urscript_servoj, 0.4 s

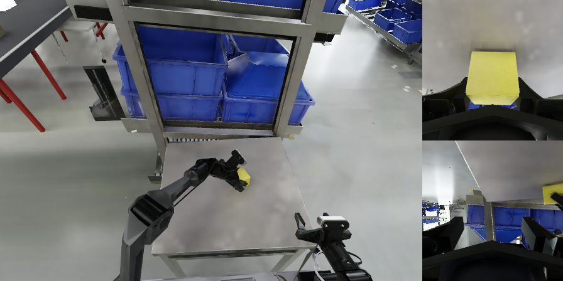R joints 2 12 -6 1 22 6, 188 -293 106, 91 2 -41, 1 100 7, 84. L joints -36 121 -94 -31 37 48, 392 -78 45, 24 -60 -76, 90 42 -5, 55. Camera -83 36 814, 67 0 -74, -3 -100 -3
servoj([0.0310, 0.2156, -0.1072, 0.0092, 0.3794, 0.1031]) # right
rq_move(0) # right
servoj([-0.6358, 2.1088, -1.6389, -0.5370, 0.6425, 0.8323]) # left
rq_move(88) # left

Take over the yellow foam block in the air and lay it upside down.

servoj([0.0417, 0.2854, -0.1734, 0.0714, 0.4592, 0.1170]) # right
servoj([-0.6218, 2.0301, -1.7037, -0.5927, 0.7865, 0.6093]) # left
rq_move(122) # left
